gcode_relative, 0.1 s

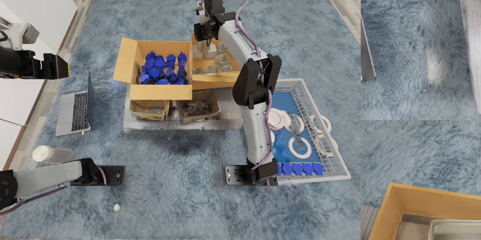R 641 -127 150, 73 20 -66, 28 -96 2, 16. L 278 352 300, 47 -2 -88, -2 -100 2, 94. Camera -7 -36 618, 38 1 -93, 0 -100 -1

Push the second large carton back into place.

T1 G91 G1 X-10.3 Y-3.0 Z1.6 A-1.6 B1.3 C4.6 S16.2
